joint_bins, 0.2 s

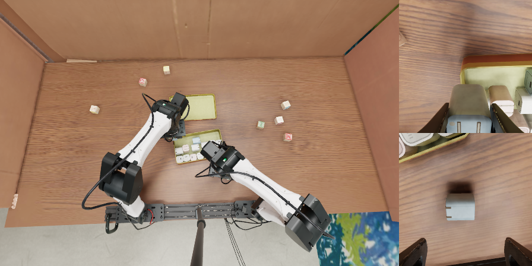R joints 46 81 54 -67 -1 56, 151 -98 92, -2 -1 -100, -19 -98 1, 64. L joints -26 108 85 -69 -2 -32, 312 100 99, -2 3 -100, 8 -100 -4, 29. Camera 65 1 932, 29 -1 -96, -4 -100 0

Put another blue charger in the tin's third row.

128 128 128 128 128 128 166 123 132 132 128 128 122 50
